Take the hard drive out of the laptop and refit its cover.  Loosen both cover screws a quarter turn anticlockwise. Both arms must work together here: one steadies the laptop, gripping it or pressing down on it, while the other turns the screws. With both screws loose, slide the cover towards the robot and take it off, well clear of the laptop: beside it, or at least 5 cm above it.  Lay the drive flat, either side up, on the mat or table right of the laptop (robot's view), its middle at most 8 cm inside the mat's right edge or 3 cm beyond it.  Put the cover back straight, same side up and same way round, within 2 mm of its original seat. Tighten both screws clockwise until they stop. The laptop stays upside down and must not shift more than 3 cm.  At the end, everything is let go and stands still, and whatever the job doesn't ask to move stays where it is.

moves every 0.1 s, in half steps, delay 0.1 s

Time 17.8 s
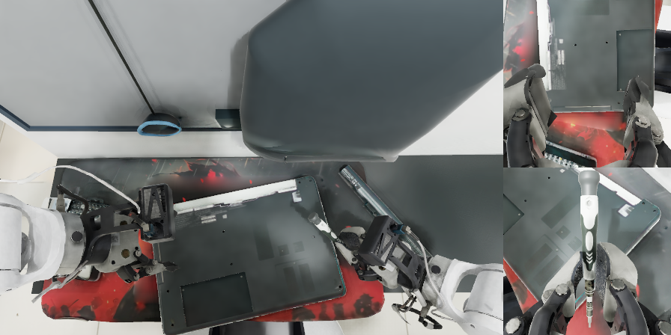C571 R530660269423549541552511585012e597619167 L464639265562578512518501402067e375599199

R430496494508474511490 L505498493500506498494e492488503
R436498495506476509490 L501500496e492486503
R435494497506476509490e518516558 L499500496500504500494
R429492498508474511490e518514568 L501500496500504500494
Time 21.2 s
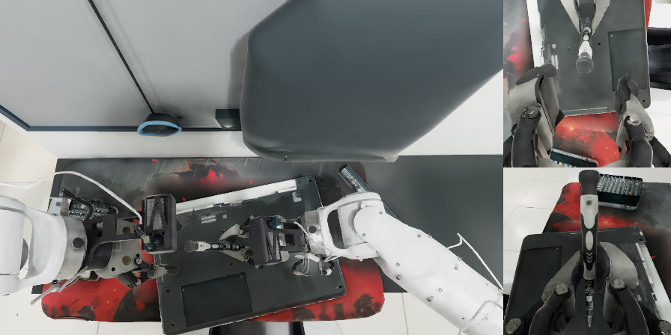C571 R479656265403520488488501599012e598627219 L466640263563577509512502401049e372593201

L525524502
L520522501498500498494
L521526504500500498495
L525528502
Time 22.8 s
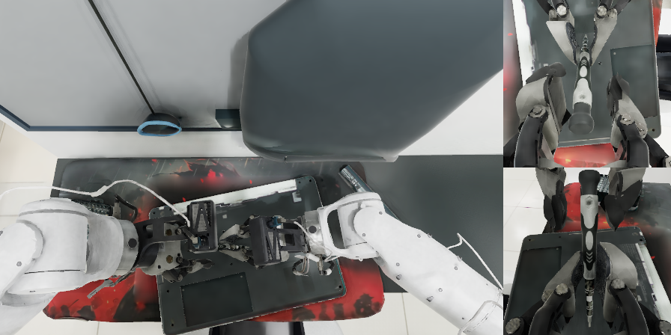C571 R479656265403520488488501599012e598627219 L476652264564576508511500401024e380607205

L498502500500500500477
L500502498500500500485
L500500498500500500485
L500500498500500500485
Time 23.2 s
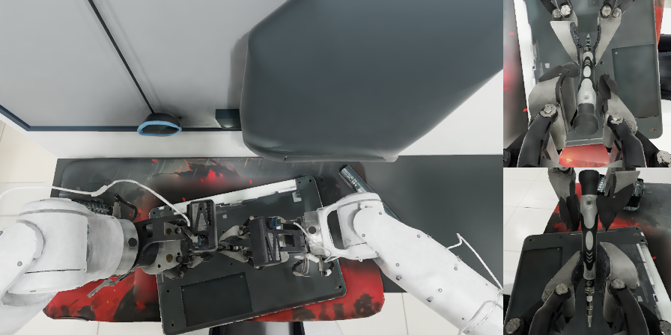C571 R479656265403520488488501599012e598627219 L476652264564576508511501401016e380607205

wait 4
R500500502500502500534
R500500502500502500534
R500500498500500500527
R499502492500498500508
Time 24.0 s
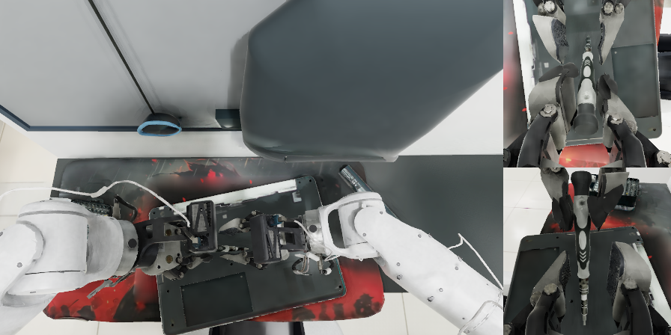C571 R479656266403520489489500599044e598627219 L476652264564576508512501401016e380607204

R499502494
R499502496
hold
hold
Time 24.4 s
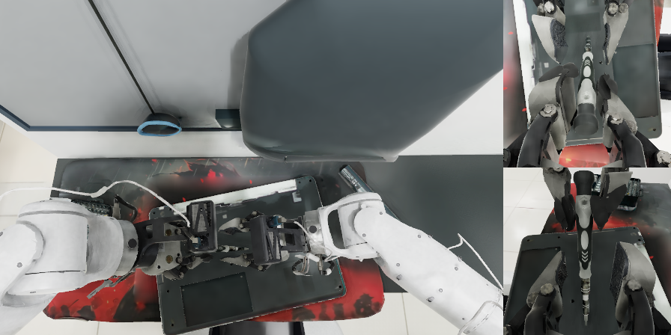C571 R479656265403520489489500599044e598627219 L476652264564576508512501401016e379606204

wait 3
L473500497
L446500493500502502490
L441504486500506512490
Re514482524 L455502484501512516490
Re517478527 L476498480504520522490
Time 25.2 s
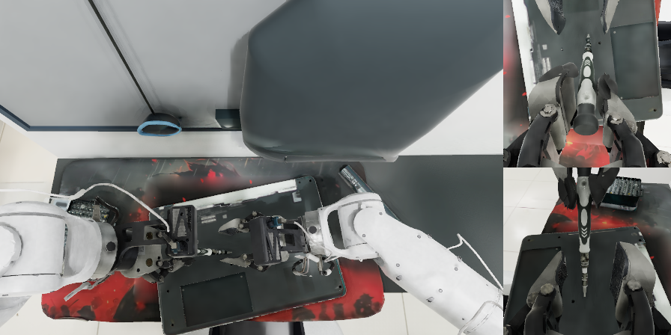C571 R479656265403519489489501599044e598627220 L468652262561579506508501400016e375600203

L486498480505524528490
R494526491500500500487 L497494480506524523490e501496542
R489554482500500502487 L500494486505520519490e501494542
R485568474498498502491 L496496487503518520490
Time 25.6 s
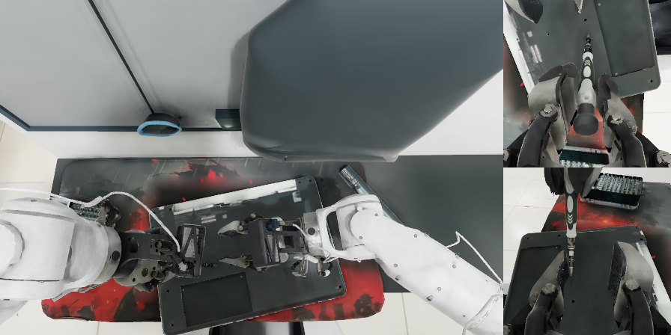C571 R479659264403520488488499599037e599626222 L464652258547588500492504400016e375598209

R486568476498498502487e484506515 L496496487504518522490
R488560480499500504488e485502519 L499496484505520519490
R493550483500498502492 L502496486505518515490e504486544
R496536490 L499496484503520520490e505484554
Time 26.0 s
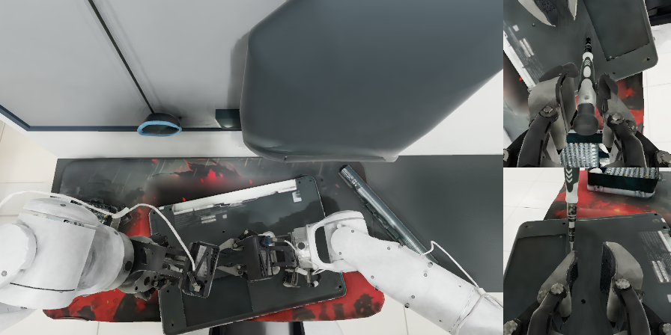C571 R476672259402517487487500599021e595628222 L463652254533594497478504402016e376599216

R500524498 L491496483505524528490
R502516500 L497494480507526527490
R502512502 L497494480507526527490
R502506502 L494496491505518517490e511438575
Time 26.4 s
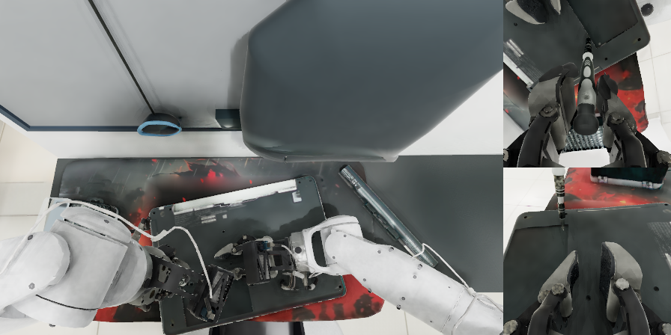C571 R475677258402517487486501599020e593629223 L462651249513599495461501408016e379592232

R502506502e506488521 L493498495505518517490
R502508502e506488523 L492502491504516522490
R505508503 L499500492503514516490e529454560
R507506503 L496504501503508508490
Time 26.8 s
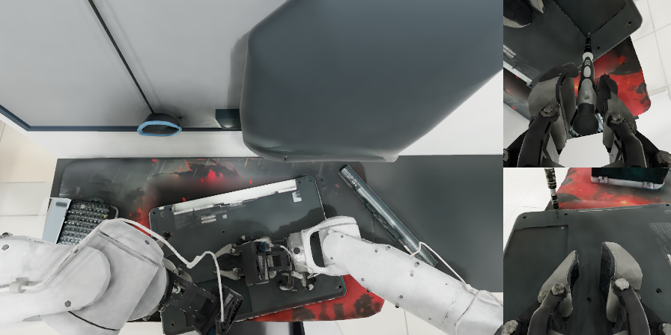C571 R475677258402516486486500599020e593629224 L461651247502600496452498412016e382583243

R507508503 L496508503
R507506503 L498512498
R507506503 L500514498500500502490e509474519
R507506503 L500512498e512466524
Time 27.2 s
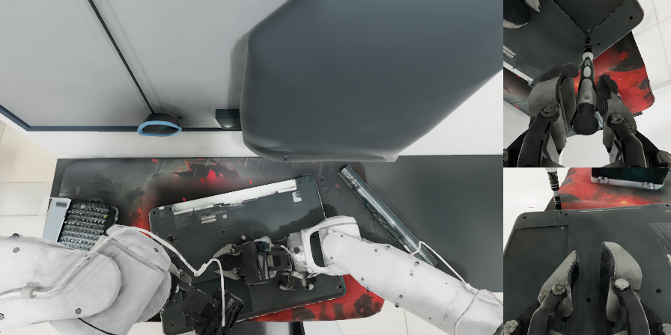C571 R475677258402516486486500599020e593628225 L461653246500600496450497414016e384580247

R507506503 L495504507
R505506503 L497500505
R504506501
R504506501
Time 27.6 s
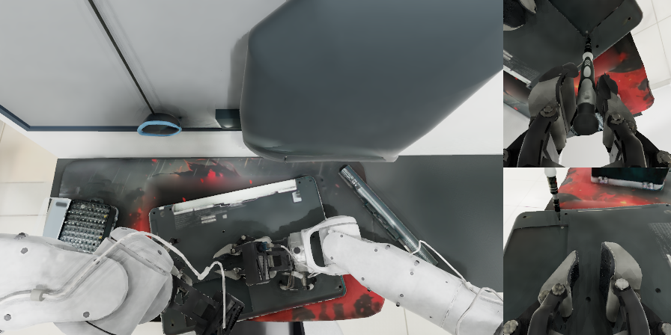C571 R475677258402516486486500599020e593628225 L461653247499600497450497414016e385576249

R504506501
R504506501
R504506501
R504506501
R504506501
R505506503
R504506501
R504506501
R504506501
R504506501 L500500500500518500490
R504506501 L500500500500534500490
R504506501 L502500500500538500490
R504506501 L502500500500538500490e509468517
R504506501 L502500500498538498490e509462519
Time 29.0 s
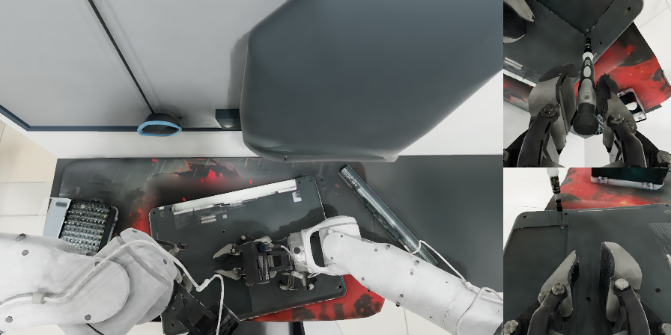C571 R475677258402516486486500599020e593628225 L461653247499600497432497427016e385575250

R504506501 L499498504500540500490
R504506501 L499500504500540500490
R504506501 L502500500500538500490
R504506501 L502500498498538498490e516450520
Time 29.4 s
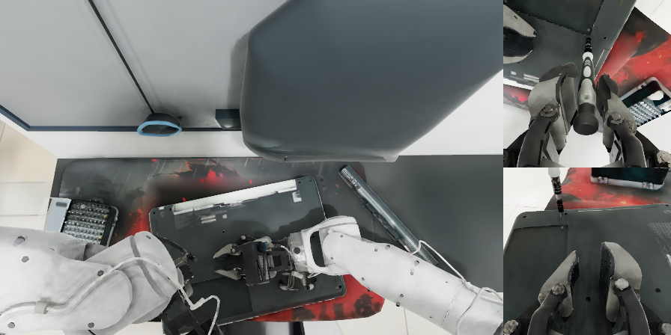C571 R475677258402516486486500599020e593628225 L461653248498600498414497449016e387569252

R504506501 L501500496498538498490e534404533
R504506501 L491498506502540502490
R504506501 L493498505502540502490
R504506501 L494498499500524502490e529448513
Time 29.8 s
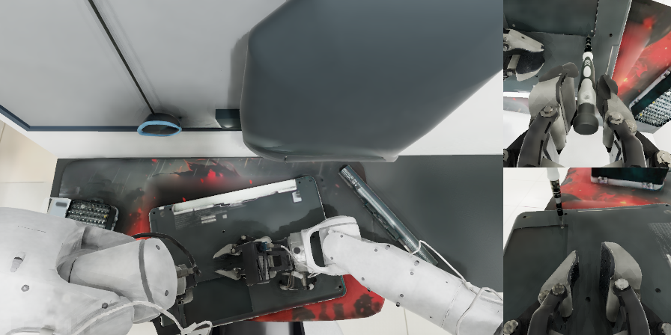C571 R475677258402516486486500599020e593628225 L462654248500600497403500478016e392556257

R504506501 L494498499501506504490e516474507
R504506501
R504506501
R504506501
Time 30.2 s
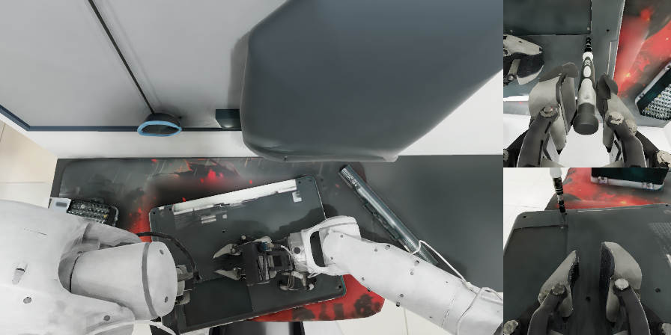C571 R475677258402516486486500599020e593628225 L461653248498600498402498480016e395552258

R504506501
R504506501
R504506501
R504506501
R504506501
R504506501
R504506501
R504506501
R504506501 L500504498
R504506501 L500510498
R504506501 L500512498
R504506501 L498512498e526470512
R504506501 L498508502e526466510
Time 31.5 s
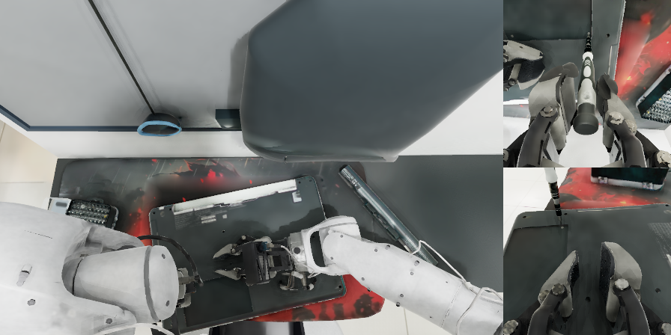C571 R475677258402516486486500599020e593628225 L462655246499600497402499480016e396552259

R504506501 L493502509
R504506501 L497502507
R504506501 L499500504
R504506501 L501500504
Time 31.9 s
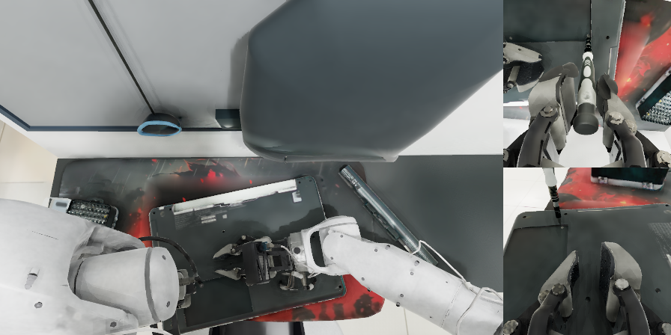C571 R475677258402516486486500599020e593628225 L461656247498600497402498481016e398549260

R504506501 L501500504
R504506501
R504506501
R504506501
R504506501
R504506501
R504506501
R504506501
R504506501 L500502500
R504506501 L500502498
R504506501 L500504498e521472506
R504506501 L499504496e532462509
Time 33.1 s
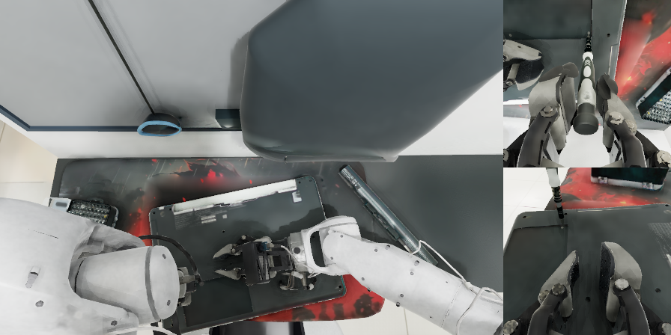C571 R475677258402516486486500599020e593628225 L461656247499600498402498480016e399548260

R504506501 L496502503
R504506501 L496504503
R504506501 L498504500500494500490e523474504
R504506501 L498502502500484500490e527470503
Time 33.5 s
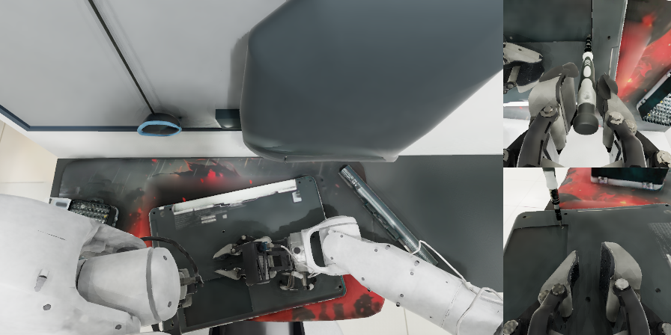C571 R475677258402516486486500599020e593628225 L461656247499600498402498479016e403543261

R504506501 L494502503500506502490
R504506501 L496502501500530502490
R504506501 L496502501500512502490
R504506501 L496502499500488500490e522476500
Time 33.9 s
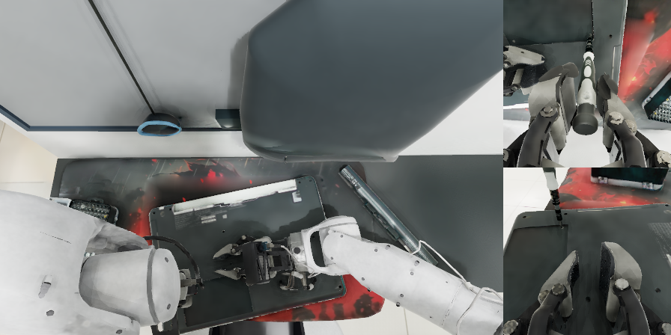C571 R475677258402516486486500599020e593628225 L462656247499600498401498485016e407539262

R504506501 L496502499498490500490e520478501
R504506501 L496502501
R504506501 L496502499
R504506501 L496502499
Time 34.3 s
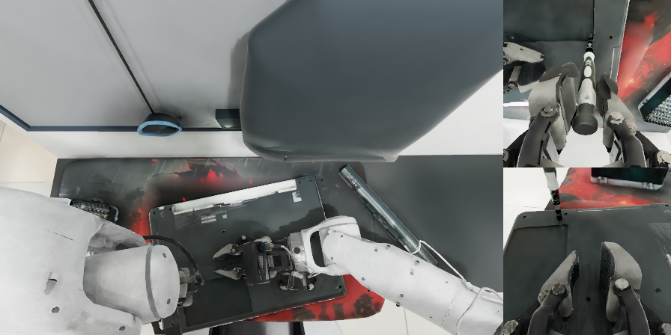C571 R475677258402516486486500599020e593628225 L462657247499600497402499481016e409537262

R504506501 L496502499
R504506501 L496502499
R504506501 L496502499
R504506501 L496502499
R504506501 L496502499
R504506501 L496502499
R504506501 L496502499
R504506501 L496502499
R504506501 L496502499
R504506501 L494502499500486502490
R504506501 L494504501500472502490
R504506501 L496504501500496500490
R504506501 L498502498500522500490
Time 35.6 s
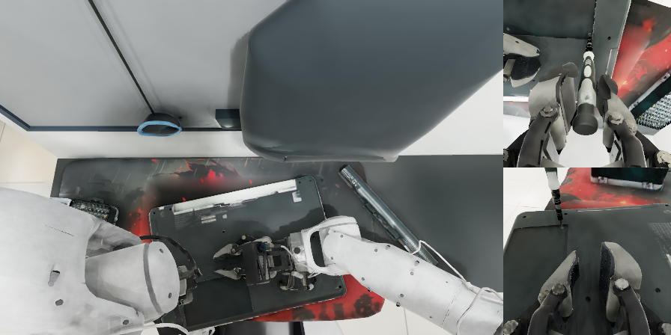C571 R475677258402516486486500599020e593628225 L461657247499600498404499472016e409537262

R504506501 L497502496498530502490
R504504501 L497502494498534502490e529480503
R504506501 L497502494498506500490e523482502
R504506501 L495502495500476500490
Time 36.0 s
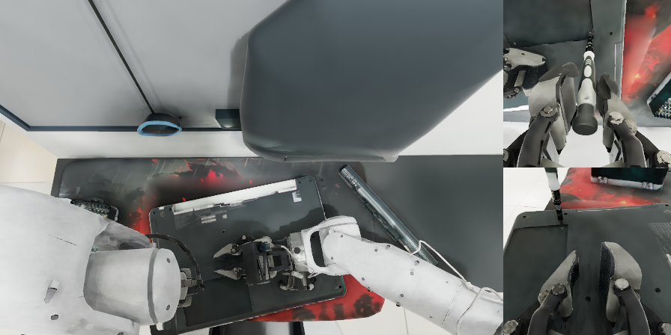C571 R475677258402516486486500599020e593628225 L462657248499600498401499490016e411536262

R502506502 L497502494500480502490
R502506502 L497502494
R504506501 L499502496
R504506501 L499502496
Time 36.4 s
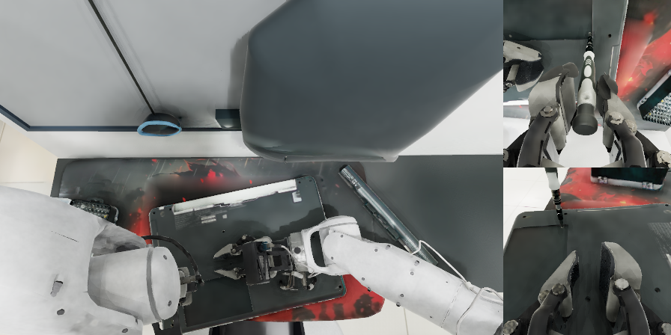C571 R475677258402516486486500599020e593628225 L461657247499600498402498480016e412535262

R502506502 L499502496
R502506502 L499502496
R504506501 L499500496
R504506501 L497500496
R502506502
R502506502
R502506502
R504506501
R504506501
R502506502 L500498498
R502506502 L500494500
R502506502 L500492500
R504506501 L500490502
R504506501 L502494502
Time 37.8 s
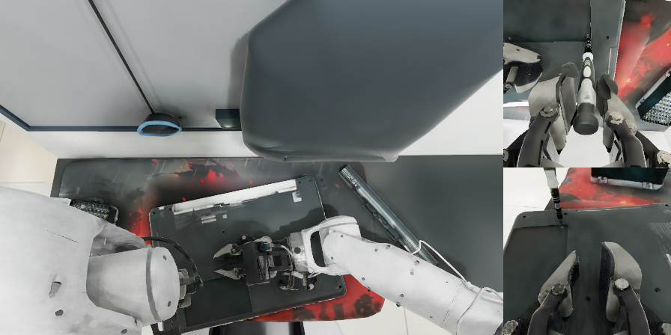C571 R475677258402516486486500599020e593628225 L460656246498600497402497480016e412534262

R502506502 L505496507e508488497
R502506502 L505498507e508488499
R502506502 L503498508
R502506502 L505498507
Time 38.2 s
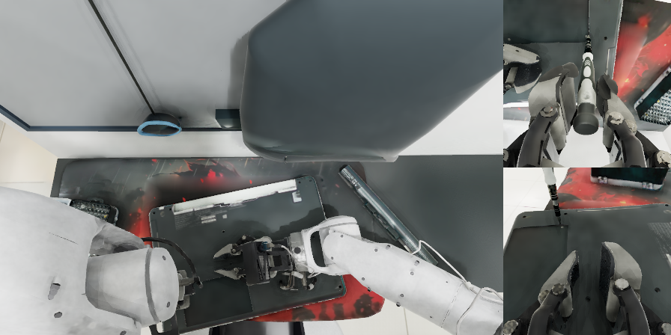C571 R475677258402516486486500599020e593628225 L460656246497600497402497480016e412533262

R504506501 L505498507
R504506501 L505498505
R502506502 L503500504
R502506502
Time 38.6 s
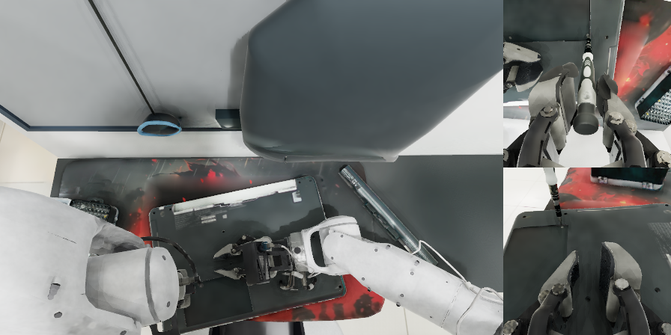C571 R475677258402516486486500599020e593628225 L461656247498600497402498480016e412533262

R502506502
R502506502
R504506501
R504506501
R502506502
R502506502 L500504500
R502506502 L500504500
R502506502 L500506500
R504506501 L498506500
R504506501 L498506498
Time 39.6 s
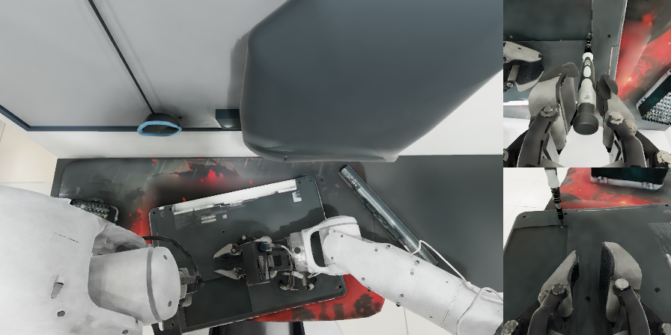C571 R475677258402516486486500599020e593628225 L461656247498600498402498480016e413533262

R502506502 L498504498e508494501
R502506502 L498502498e508494501
R502506502
R502506502
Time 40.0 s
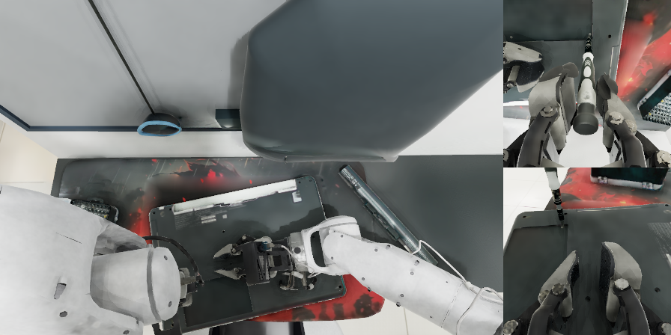C571 R475677258402516486486500599020e593628225 L461656247498600498402498481016e414533262

R502506502
R502506502
R502506502
R502506502
R502506502
R502506502
R502506502
R502506502
R502506502
R502506502 L498500498
R502506502 L498496498
R502506502 L498494498
R502506502 L498494498
R504506501 L499496496
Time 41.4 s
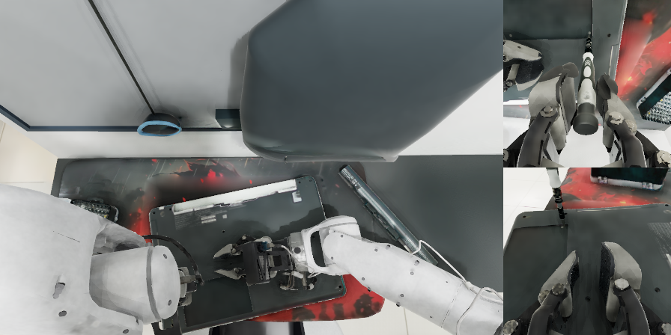C571 R475677258402516486486500599020e593628225 L461656247498600498402498480016e414532262

R504506501 L499498496
R502506502 L499498496
R502504502 L499498496
R502506502
R502506502
R502506502
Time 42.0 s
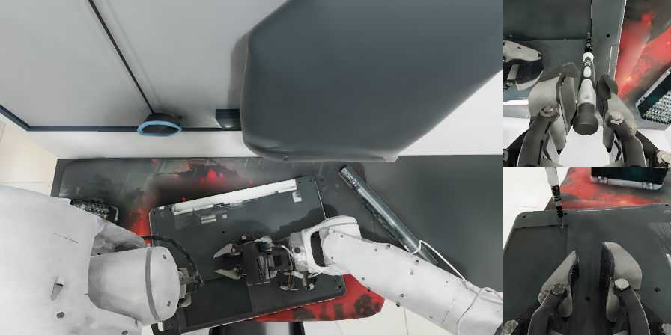C571 R475677258402516486486500599019e593628225 L461655247498600498402498480016e414532262

R502506502
R502506502
R502506502
R502506502
R502506502
R502506502
R502506502 L502502500
R502506502 L502504498
R502506502 L502504500
R502506502
R502506502
R502506502
R502506502
R502506502
R502506502
R502506502
R502506502
R502506502
R502506502
R502506502
R502506502
R504506501
R502506502 L500502500
R502506502
R502506502 L500502500
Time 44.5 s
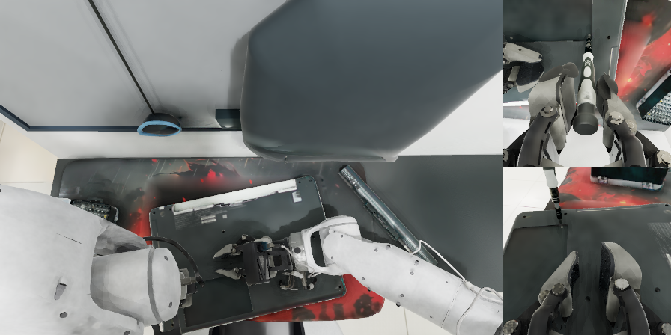C571 R475677258402516486486500599019e593628225 L461656247498600498402498480016e414533262

R502506502 L500504500
R502506502 L500504500
R502506502
R502506502
R502506502
R502506502
R502506502
R502506502
R502506502
R502506502
R502506502
R502506502
R502504502
R502506502
R502506502
R502506502 L498502500500486498490
R502506502 L496504501500472498490
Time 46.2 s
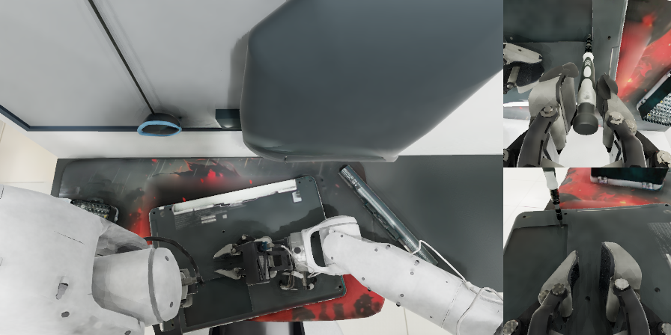C571 R475677258402516486486500599019e593628225 L461656247498600498402498479016e414533262

R502506502 L498504498500496500490
R502504502 L498504498498524500490
R502504502 L497502496498532500490
R502506502 L495502497500530502490
